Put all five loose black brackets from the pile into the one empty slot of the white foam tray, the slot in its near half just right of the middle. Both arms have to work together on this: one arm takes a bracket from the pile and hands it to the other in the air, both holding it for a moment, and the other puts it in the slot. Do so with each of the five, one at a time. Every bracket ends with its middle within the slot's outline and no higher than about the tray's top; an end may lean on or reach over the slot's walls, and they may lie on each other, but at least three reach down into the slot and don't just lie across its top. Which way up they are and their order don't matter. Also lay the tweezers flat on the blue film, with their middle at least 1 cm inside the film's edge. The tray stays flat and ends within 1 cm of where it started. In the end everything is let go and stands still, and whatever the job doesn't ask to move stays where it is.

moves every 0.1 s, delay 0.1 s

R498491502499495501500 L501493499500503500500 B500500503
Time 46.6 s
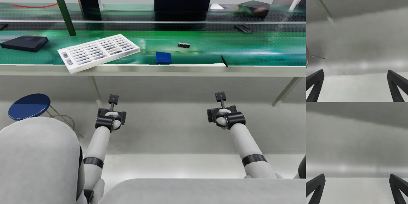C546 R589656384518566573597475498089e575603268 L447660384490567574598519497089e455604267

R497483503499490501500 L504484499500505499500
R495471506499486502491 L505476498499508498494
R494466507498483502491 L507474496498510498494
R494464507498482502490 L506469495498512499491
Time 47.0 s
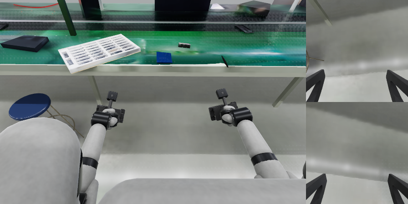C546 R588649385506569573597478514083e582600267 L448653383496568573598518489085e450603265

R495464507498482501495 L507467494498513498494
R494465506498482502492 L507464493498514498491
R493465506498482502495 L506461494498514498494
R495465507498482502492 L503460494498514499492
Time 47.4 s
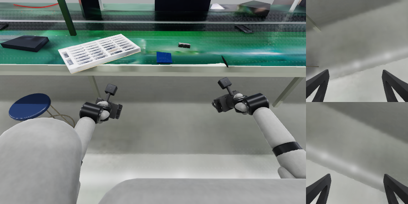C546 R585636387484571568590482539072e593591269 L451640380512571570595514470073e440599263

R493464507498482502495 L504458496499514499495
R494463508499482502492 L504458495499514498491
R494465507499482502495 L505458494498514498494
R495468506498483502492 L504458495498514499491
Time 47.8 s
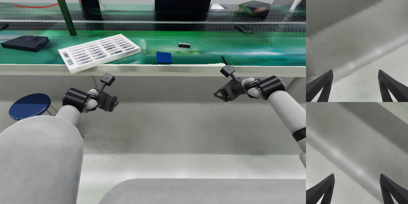C546 R581622390465572559577487562062e601580274 L453624377527572564587509452062e429591263

R494466506498483502494 L505457495499514499494
R494464507498482502491 L504458495498514499491
R494464508498482502495 L505459494498514498494
R495464508499482502492 L504459495499513498492
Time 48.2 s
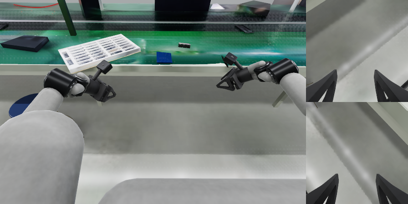C546 R578609391448573544559494580050e605569280 L455609374541574554576505435050e420580265

R494464507499482502495 L505460495499513499495
R492464507499482503492 L507464495499512499493
R489464507498482503495 L505465497500511499500
R491469507499485502493 L504472498500509499495
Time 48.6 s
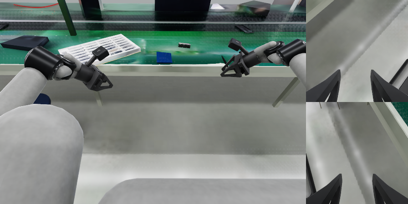C546 R577596393436572527537498593040e603559288 L457595371551574543564501423041e415570267

R490472507500487502500 L503476498500508499500
R493484504500492502500 L501486500500504499500
R496494502e496491505 L500493501
R498498501e500494501 L501498501
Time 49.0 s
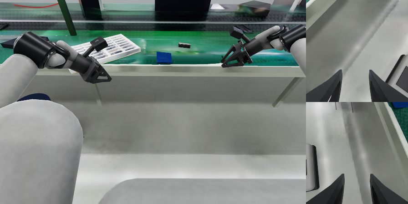C546 R574587395432571516523501597035e598553295 L458588370555574538558500418037e413564269

R499502500 L501498501
R501499502 L501498501
R501499502 L501498501
hold
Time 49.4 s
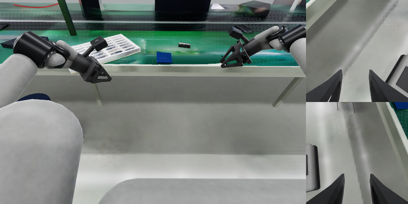C546 R574588394431571515522501597035e598552295 L458587370555574539558500418037e413564269

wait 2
B505501500
B510502500
B514503500
B517504500
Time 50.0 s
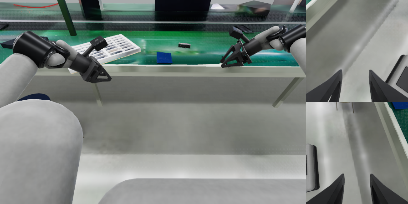C546 R574588395431571515523501597035e597552296 L458587371555574538558500418037e413564269

B518505500
B518505500
B519505500
B519505500
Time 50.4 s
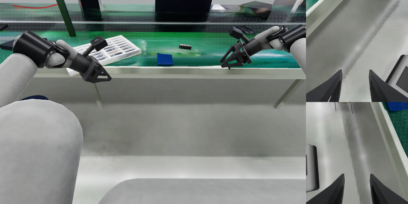C545 R571589395431571515522501598035e595553296 L455588370555574539558500419037e411565268

B519505500
B518506500
B518506500
B518506500
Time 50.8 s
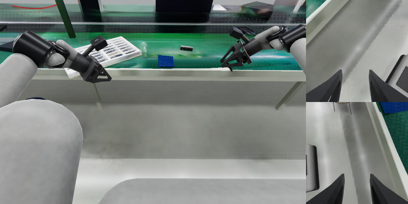C546 R572591394431571515521501598035e597555295 L456590368555574539558500419037e413567266

B518505500
B519505500
B519505500
B519505500
